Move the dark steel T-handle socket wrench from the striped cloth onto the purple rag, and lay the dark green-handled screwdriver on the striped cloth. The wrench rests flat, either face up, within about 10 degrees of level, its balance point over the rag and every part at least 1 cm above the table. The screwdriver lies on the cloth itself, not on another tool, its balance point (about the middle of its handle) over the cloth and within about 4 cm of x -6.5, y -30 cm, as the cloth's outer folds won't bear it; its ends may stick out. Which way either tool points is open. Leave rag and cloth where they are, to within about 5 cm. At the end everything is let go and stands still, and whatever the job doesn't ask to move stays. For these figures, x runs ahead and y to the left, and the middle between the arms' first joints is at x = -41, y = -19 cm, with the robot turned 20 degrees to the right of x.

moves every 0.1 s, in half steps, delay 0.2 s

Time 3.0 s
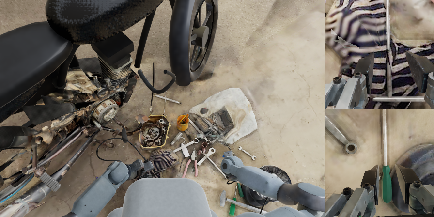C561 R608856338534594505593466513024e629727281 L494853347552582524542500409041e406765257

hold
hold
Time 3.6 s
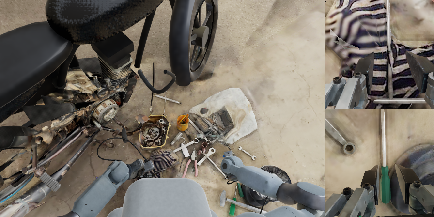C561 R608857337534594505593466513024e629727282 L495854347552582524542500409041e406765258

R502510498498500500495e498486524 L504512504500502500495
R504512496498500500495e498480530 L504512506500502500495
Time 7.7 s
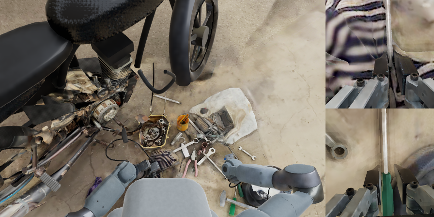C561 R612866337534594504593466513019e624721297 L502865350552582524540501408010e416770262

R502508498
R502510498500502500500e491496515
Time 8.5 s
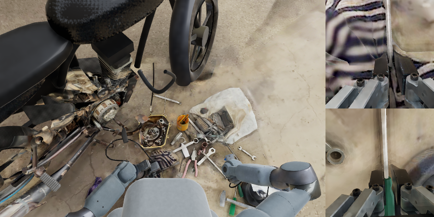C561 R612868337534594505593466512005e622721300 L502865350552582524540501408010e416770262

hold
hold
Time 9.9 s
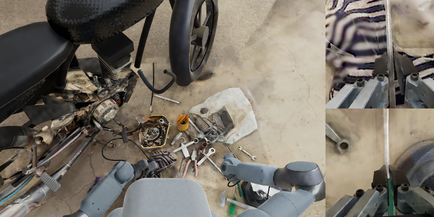C561 R607857336535594504593465512005e625715298 L496856347550583526546500411010e410768256

R431470513501500508496 L446488480502478498492
R427480520501500510496 L448488480500478498492
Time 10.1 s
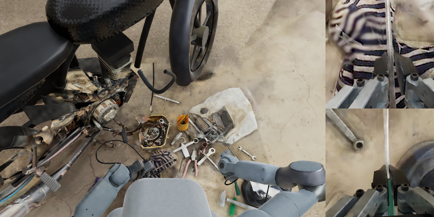C561 R599852337531595503594468512005e626714299 L489852345548582532555501416010e407766247

R423490520501500510496 L449488486502478500492
R421494522501498510496e477502534 L449488484502478500492
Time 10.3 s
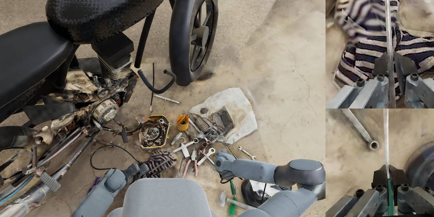C561 R592851338528596503595472512005e624714301 L483852343545582536561501421010e406764241

R445494516501498508496e482496527 L465490489500484498492
R451494514500498506496 L463492491500484498492
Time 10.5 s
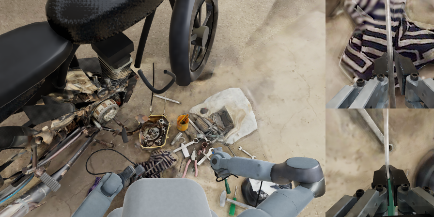C561 R586851339526597503596474512005e623714303 L479851342543582539566501425010e406763237

R439496513501500508496 L453490492502480500492
R423496518501500510496 L447492484502478500492
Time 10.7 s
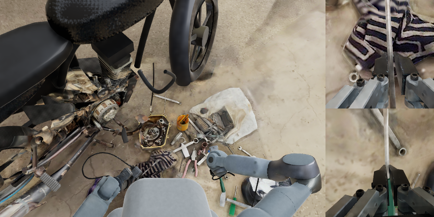C561 R580851340523597503596477513005e620715306 L474851340540582541571501430010e405762231

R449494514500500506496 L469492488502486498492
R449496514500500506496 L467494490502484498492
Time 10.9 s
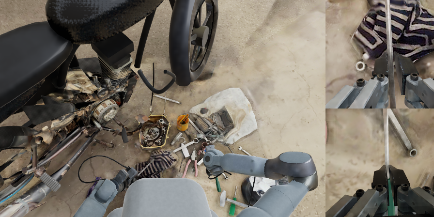C561 R574850341520598503597479513005e618716308 L470851339537582544575501434010e406761228

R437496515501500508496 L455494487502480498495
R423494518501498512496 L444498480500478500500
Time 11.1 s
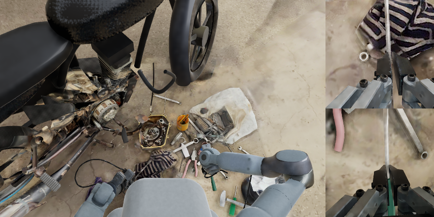C561 R568850342518598502597482513005e616717310 L466850338535581547580501440000e406759223

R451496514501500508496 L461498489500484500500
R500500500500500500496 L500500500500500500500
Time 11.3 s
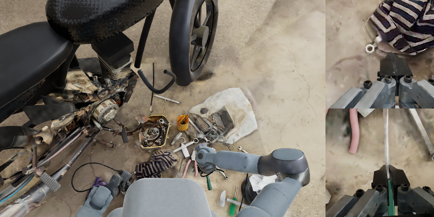C561 R562850343515599502598485514005e614718311 L461850336532581549583501444000e407758220

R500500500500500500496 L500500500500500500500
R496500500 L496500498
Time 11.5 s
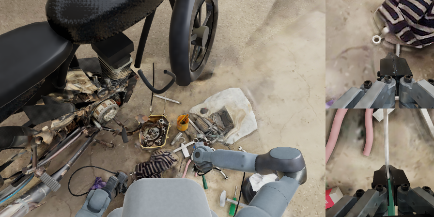C561 R560850344514599503598486513005e614718312 L460851335531581549584501445000e408758218

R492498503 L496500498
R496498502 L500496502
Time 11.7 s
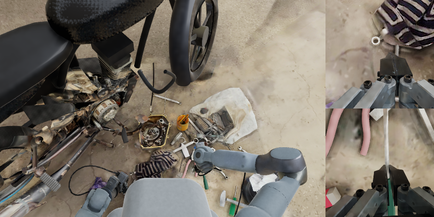C561 R561850343514599502598486514005e614718312 L460851335531581549584501446000e408758218

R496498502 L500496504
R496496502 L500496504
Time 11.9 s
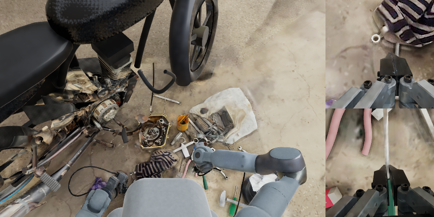C561 R561850343514599502598486514005e613718312 L460851335531581549584501446000e407758218

R496496504 L504506504500504500531
R496496504 L510514503500506500531
R496496504 L512520503500508500526
R496496504 L514522501500510500509
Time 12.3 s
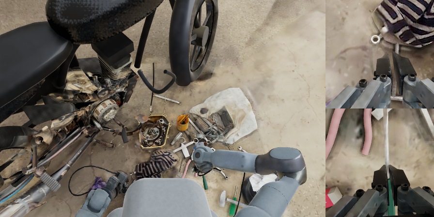C561 R561850343514599502598486513005e613718312 L460852335532581549583501444024e407758219

R496496504 L508514501500506500500
R498498502 L508512501498504500500
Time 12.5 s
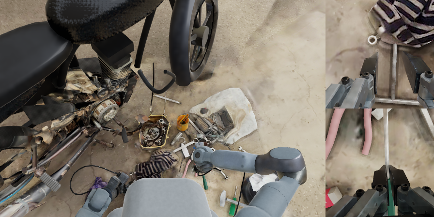C561 R560850343514599502598486513005e613718312 L462854335534581547581501441032e407759221

L510512501498506500500
L508512503500506500500
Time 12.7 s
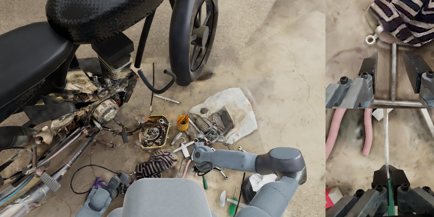C561 R560850343514599502598486513005e613718312 L463856335534582546580500440032e407759222

L506512504500506500500
L508512501500506500500
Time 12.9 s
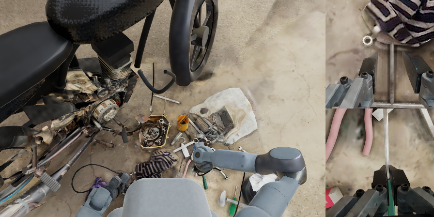C561 R560850343514599502598486513005e613718312 L463857336535582546579500439032e406760223

L508510501500506500500
L506508500
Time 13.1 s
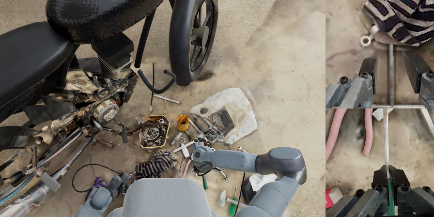C561 R560850343514599502598486513005e613718312 L464858336536582545578500437032e406760224

L502504502
Le492498507
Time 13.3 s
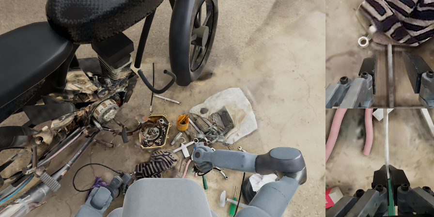C561 R560850343514599502598486514005e614718312 L465859335537582544577500436032e406760225

Le492498507
L500498504
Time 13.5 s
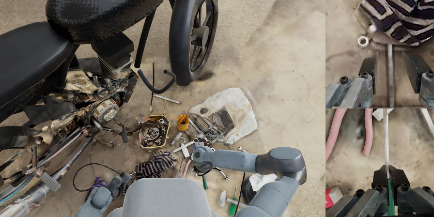C561 R560850343514599502598486513005e614718312 L465860335537582544577500436032e405760226

L502498504
hold
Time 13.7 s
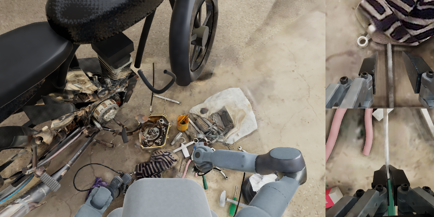C561 R560850343514599502598486513005e614718312 L465860335537582544577500436032e405760226

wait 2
L502504504
L504510504
L504510504
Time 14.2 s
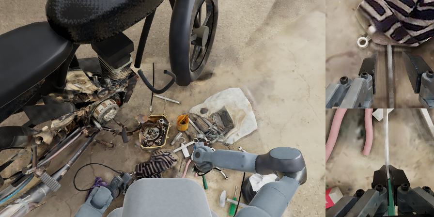C561 R560850343514599502598486513005e614718312 L465860336537582544577500436032e405760226

L504512504500500500494
L504512506500500500494
